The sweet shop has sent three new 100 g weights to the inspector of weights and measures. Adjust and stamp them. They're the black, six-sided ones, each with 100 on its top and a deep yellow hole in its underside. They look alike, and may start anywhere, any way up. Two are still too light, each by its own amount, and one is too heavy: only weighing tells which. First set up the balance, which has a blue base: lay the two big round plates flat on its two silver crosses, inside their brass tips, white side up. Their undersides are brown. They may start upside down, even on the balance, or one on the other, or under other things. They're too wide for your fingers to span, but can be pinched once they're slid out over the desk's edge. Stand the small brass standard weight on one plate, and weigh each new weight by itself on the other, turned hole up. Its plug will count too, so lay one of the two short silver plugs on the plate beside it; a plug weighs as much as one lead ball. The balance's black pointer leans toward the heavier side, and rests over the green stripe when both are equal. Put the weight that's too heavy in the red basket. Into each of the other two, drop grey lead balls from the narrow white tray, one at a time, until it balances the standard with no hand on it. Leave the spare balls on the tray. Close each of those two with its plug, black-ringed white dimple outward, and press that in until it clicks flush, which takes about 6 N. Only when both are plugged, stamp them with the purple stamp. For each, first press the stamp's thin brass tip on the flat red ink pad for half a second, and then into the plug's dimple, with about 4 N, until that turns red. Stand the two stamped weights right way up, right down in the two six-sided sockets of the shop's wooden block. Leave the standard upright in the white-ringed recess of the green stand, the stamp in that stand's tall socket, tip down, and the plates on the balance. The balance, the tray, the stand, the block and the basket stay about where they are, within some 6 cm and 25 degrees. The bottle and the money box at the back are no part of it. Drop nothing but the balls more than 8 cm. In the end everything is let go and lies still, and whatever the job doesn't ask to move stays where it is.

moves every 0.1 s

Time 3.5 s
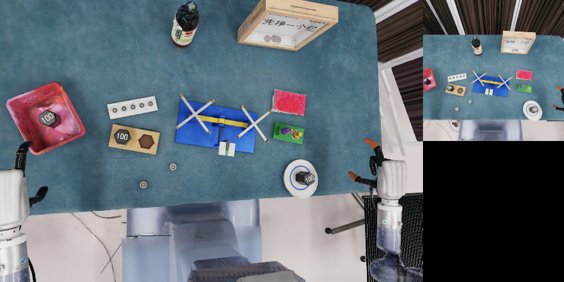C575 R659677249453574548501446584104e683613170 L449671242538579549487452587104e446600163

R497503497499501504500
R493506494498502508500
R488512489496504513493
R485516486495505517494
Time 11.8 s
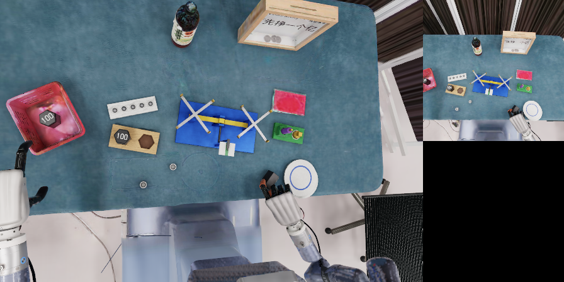C575 R604714227478584550433450554044e657652168 L449671242538579549487452587104e446600163

R504489494500500500508
R507479489
R506486492
R503497497
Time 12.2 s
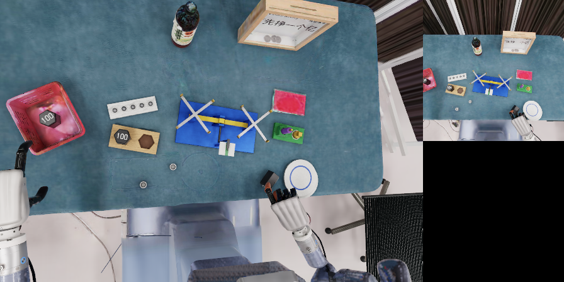C575 R605708224478583551433450554046e662648168 L449671242538579549487452587104e446600163

hold
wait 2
R505498502499498496500
R509495506499497492500
R516492512498494488500
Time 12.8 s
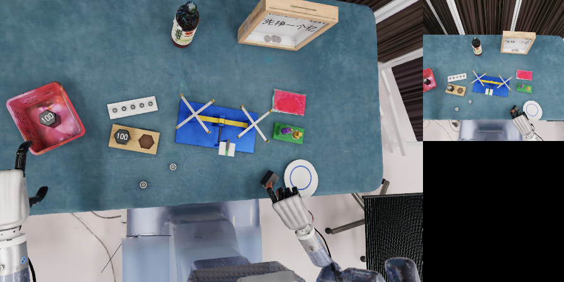C575 R608707226483586549427456552047e666644171 L449671242538579549487452587104e446600163

R520491515497492485500
R524493517497492482505
R523496517497492482505
R522498517497492482505
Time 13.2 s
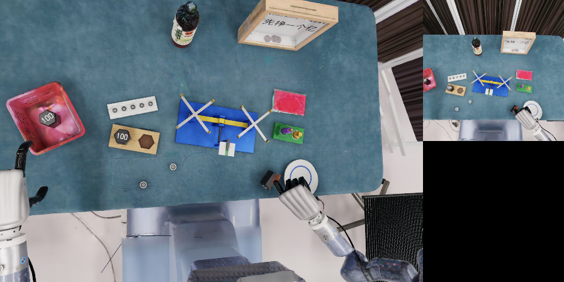C575 R616705232500589545413478545047e675629181 L449671242538579549487452587104e446600163

R522499517497492482505
R521500516497492482505
R521501517498492482505
R520502516497492483505
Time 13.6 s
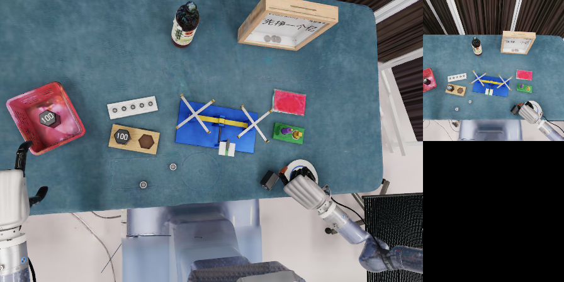C575 R624706238518589542406503535049e677617190 L449671242538579549487452587104e446600163

R518502515497493485500
R513500511499495489500
R510502508499496491500
R508503506499496492500
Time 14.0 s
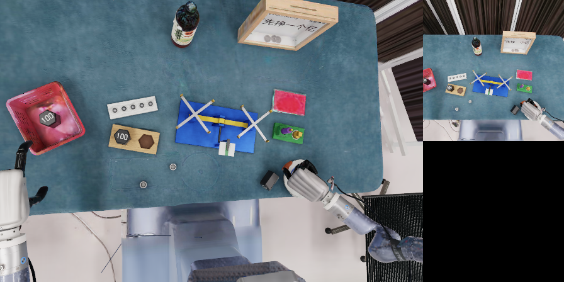C575 R629707243529586542406518528049e676610195 L449671242538579549487452587104e446600163

R507503506499496493500
R506503505499497495500
R505502504499498496500
R504503503500499497500
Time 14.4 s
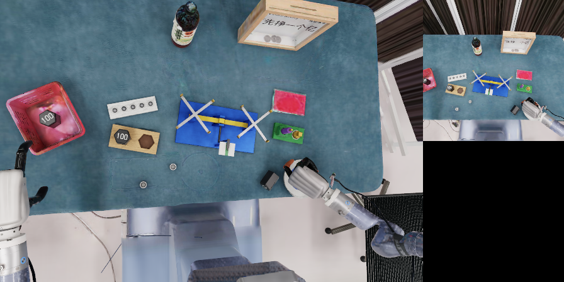C575 R632708244533584542406525524049e675607198 L449671242538579549487452587104e446600163

R503505503500499498500
R502507502500499498500
R501505502
R500502501
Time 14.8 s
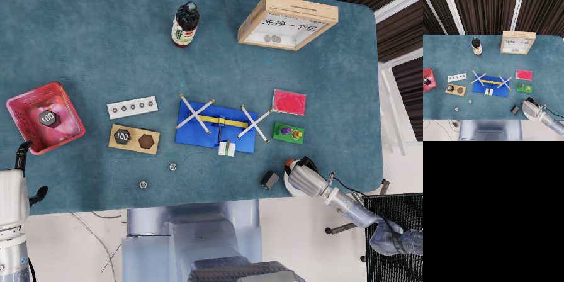C575 R633710245535584543407527523049e675609198 L449671242538579549487452587104e446600163

hold
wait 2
R500503500
R501507499
R502508497
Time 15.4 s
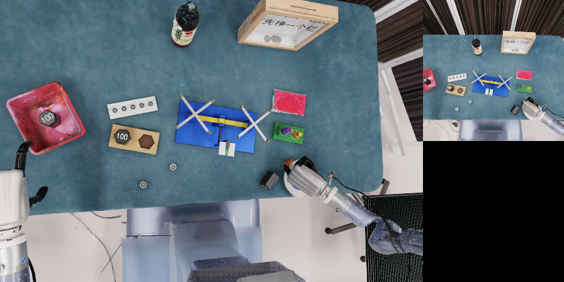C575 R633712245535583543407527523050e675610198 L449671242538579549487452587104e446600163

R503509496
R506505490
R509502484
R507501488
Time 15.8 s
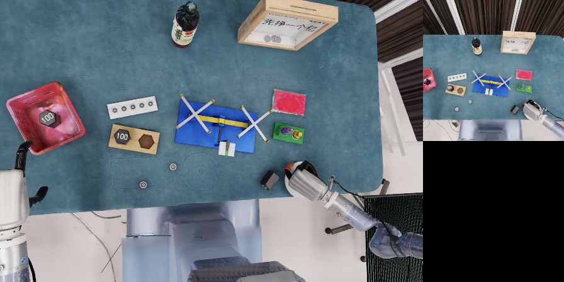C575 R635713242534584543406526523050e676612196 L449671242538579549487452587104e446600163

R508501489
R508501488
R508501488
R507502490
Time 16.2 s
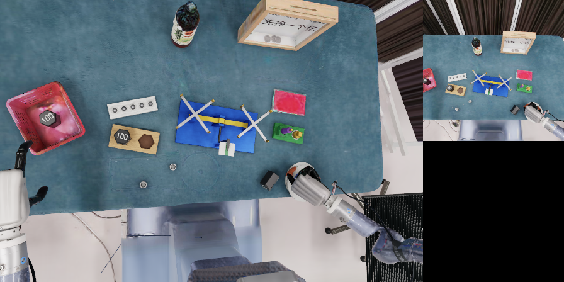C575 R637713238534583543406526523050e677611194 L449671242538579549487452587104e446600163

R507502491
R506502493
R506502493
R507502492
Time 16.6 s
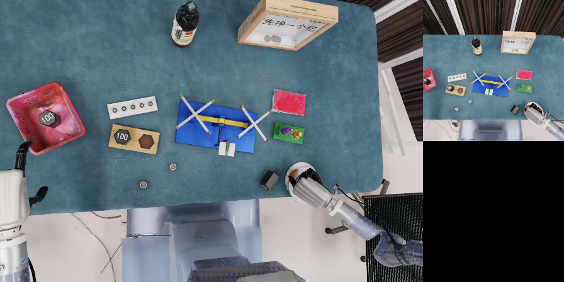C575 R638713236534583544406526523050e677611192 L449671242538579549487452587104e446600163

R507502492
R505503494
R503503496
R503502497
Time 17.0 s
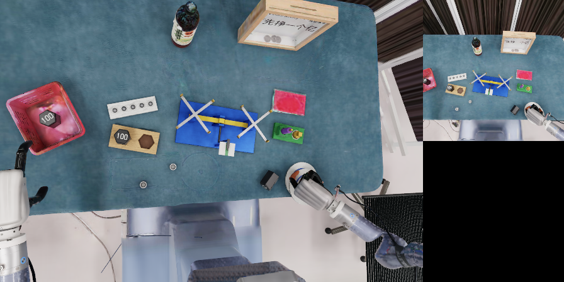C575 R639713235534583544406526523050e678611192 L449671242538579549487452587104e446600163

R503502497
R502503497
R502503497
R502502497
R502502497
R502496497499500498500
R502490497
R501486494501496495500
R500483493503493492500
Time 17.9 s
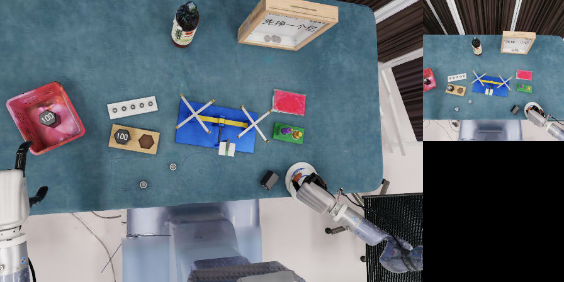C575 R640709232538581546407532520050e679607191 L449671242538579549487452587104e446600163

R500489487503491489500
R500493485505489487500
R500496482504489487496
R500496482504489487500
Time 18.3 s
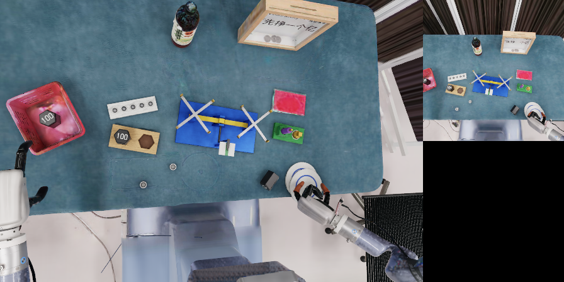C575 R640707226543568559413549507050e680602189 L449671242538579549487452587104e446600163

R500496483504489486500
R500496482504489486500
R500496482504489487495
R500496482504490487495
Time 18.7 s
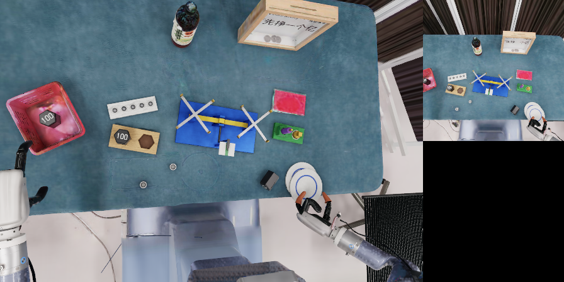C575 R640705219544553572425566497048e682600184 L449671242538579549487452587104e446600163

R500496483504490487494
R500497482504490487500
R501499483504490487495
R500501483504490487500
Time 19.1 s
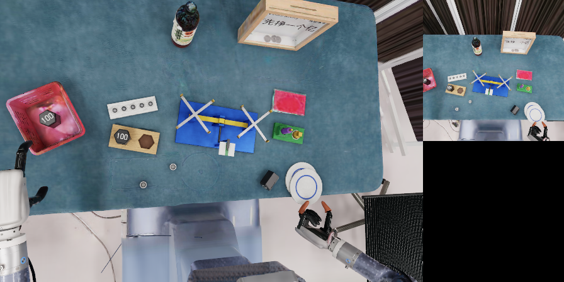C575 R641704212540538584442581491039e683600176 L449671242538579549487452587104e446600163

R500504485504490487495
R500507484504491487500
R500510485505491487495
R500512486504491488500
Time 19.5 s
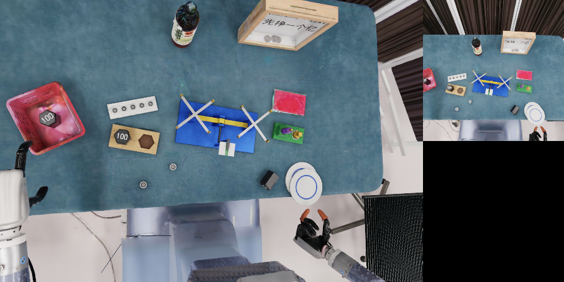C575 R641707205530523593462592490031e684604169 L449671242538579549487452587104e446600163

R502513489504490487500
R502515490505490486500
R502516494505491487500
R502514497505492488500
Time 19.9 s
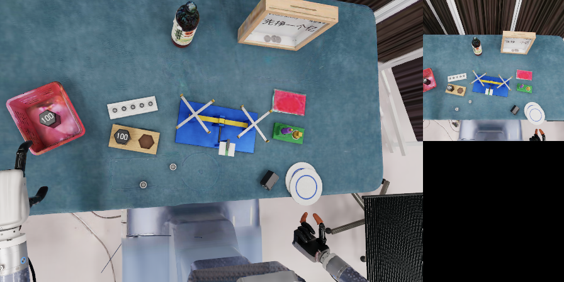C575 R642713202517510598483598493030e683612165 L449671242538579549487452587104e446600163

R502508500504495492500
R501507502502496494500
R501507505503495493500
R502506505503495494500
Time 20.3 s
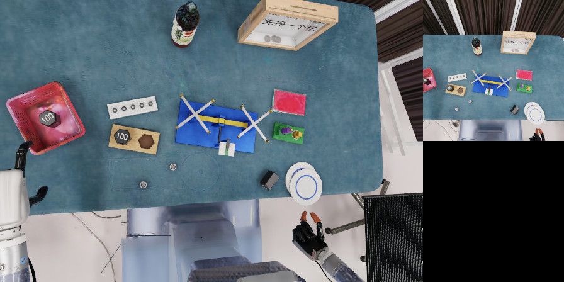C575 R642716202511505599494600496030e682616165 L449671242538579549487452587104e446600163

R501505504502496495500
R501504506502497496500
R501503508502498497500
R501502508502498497500
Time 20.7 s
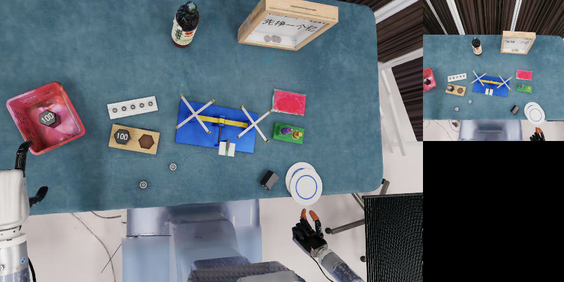C575 R643718204506502600500600498030e682619166 L449671242538579549487452587104e446600163

R500500506
R500499504
R500499503
R500499503
R500499502
R500499502
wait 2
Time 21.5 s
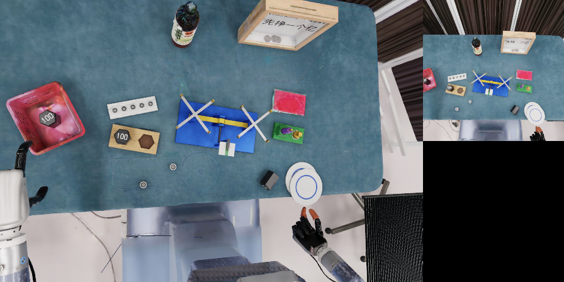C575 R643718205506501600501600499030e681619167 L449671242538579549487452587104e446600163

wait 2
R500499507
R501499514501499501500
R500498518
R501499517
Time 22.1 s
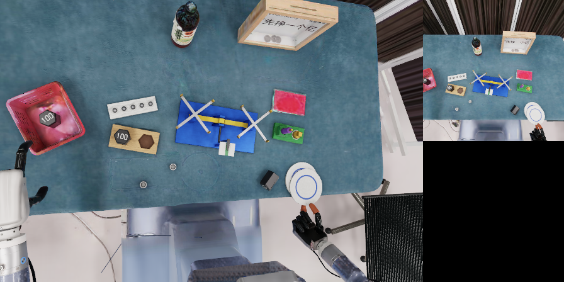C575 R643718211505500600500600500030e681619170 L449671242538579549487452587104e446600163

R501499511500500500481
R500500506500500501481
R500500501500500501489
hold
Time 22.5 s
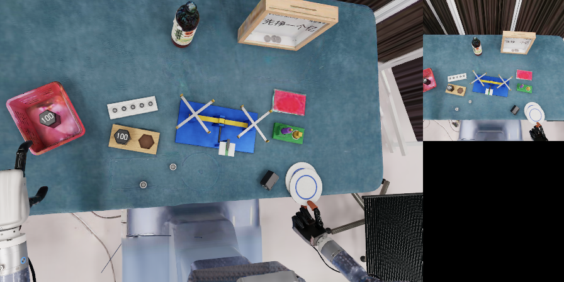C575 R642718213505500600499600500006e681618172 L449671242538579549487452587104e446600163

hold
R502500499
hold
R501485500
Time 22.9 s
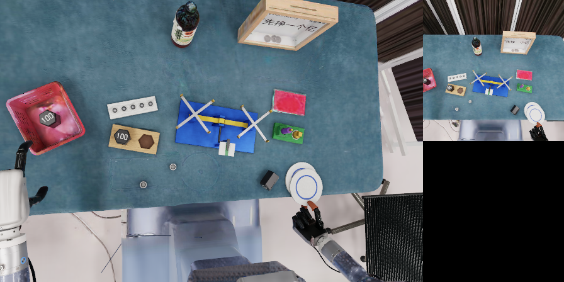C575 R642717213505500600499600500006e681617172 L449671242538579549487452587104e446600163

R500470500
R501479500
R502494500
hold
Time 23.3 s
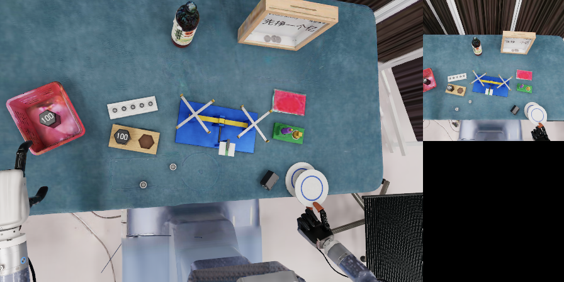C575 R643711213505500600499600500006e683612173 L449671242538579549487452587104e446600163

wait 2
R492491504
R485483508501500501499
R479481516502500503499
R477483520502500503499
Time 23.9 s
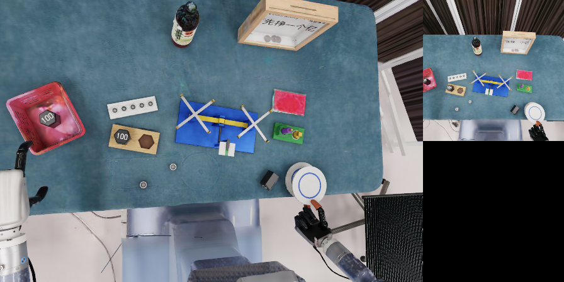C575 R637705217505499600498600501006e682611177 L449671242538579549487452587104e446600163

R477484521502500502499
R479488525502500503499
R481491529501500504499
R481492532502499503499
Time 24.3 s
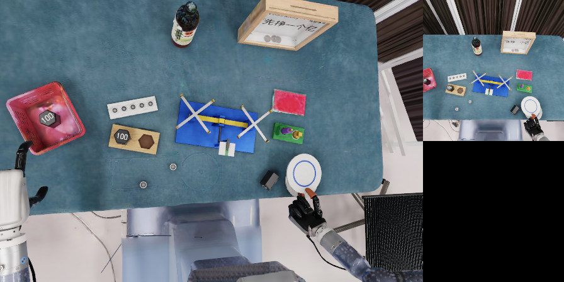C575 R629700227505497600494600503006e680611187 L449671242538579549487452587104e446600163

R482491532501498502499
R484490533501499502499
R485488534501499502499
R490492521
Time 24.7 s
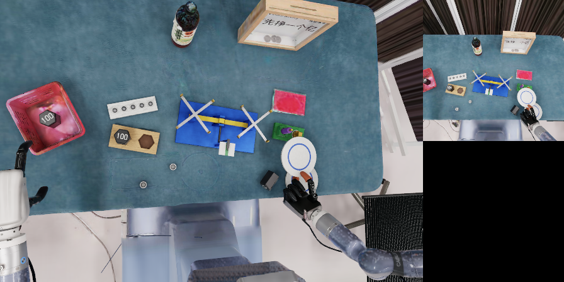C575 R623697240504496600492600504006e675607199 L449671242538579549487452587104e446600163

R487493519
R483493523
R476489530501498502499
R471492524
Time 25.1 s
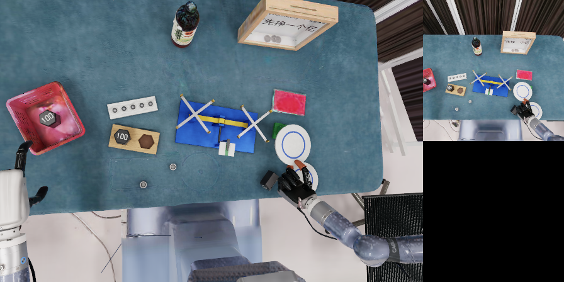C575 R615694249503496600491599504006e668604208 L449671242538579549487452587104e446600163

R468494519500499500499
R466496515499500499499
R463497511
R461498509499499498499
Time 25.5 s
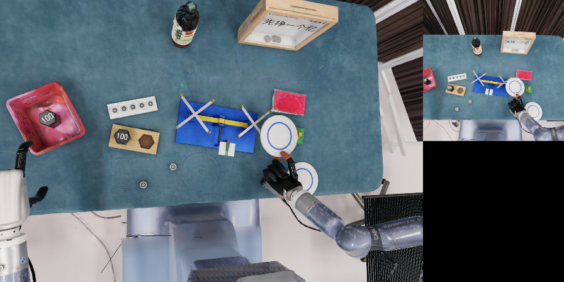C575 R602693254504498600492600503006e654604219 L449671242538579549487452587104e446600163

R464499507499500498499
R477498505
R484501507499500498499
R487503512499501497499
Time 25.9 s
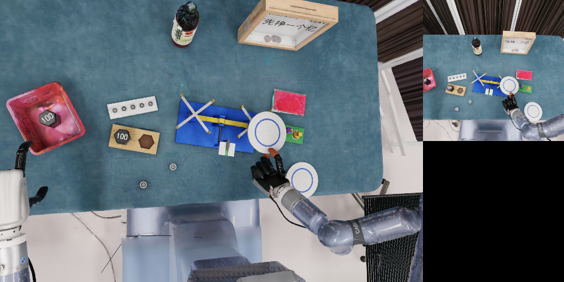C575 R594693257505499600496600501006e642604226 L449671242538579549487452587104e446600163

R484501513
R488502509499499499499
R491502506
R491501506500500499499
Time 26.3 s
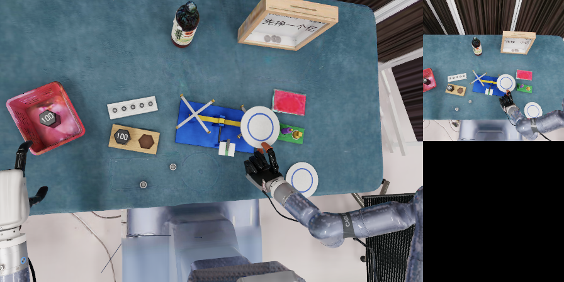C575 R589693260505500600497600500006e637602228 L449671242538579549487452587104e446600163

R495500504
R496502503
R497505503
R497506504
